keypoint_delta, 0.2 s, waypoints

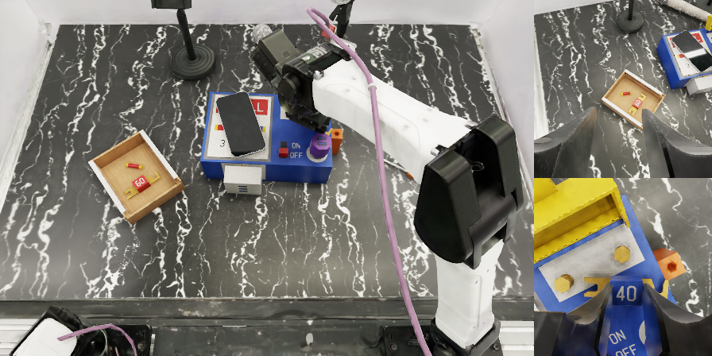R 96 608 417, 34 78 53, 86 -3 -51, 28. L -360 336 215, 28 31 91, 96 -4 -29, 42. Camera 717, 0 91 42, 100 0 0

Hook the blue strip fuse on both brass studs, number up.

R498506504525495489477498517 L500500500504500499496500501
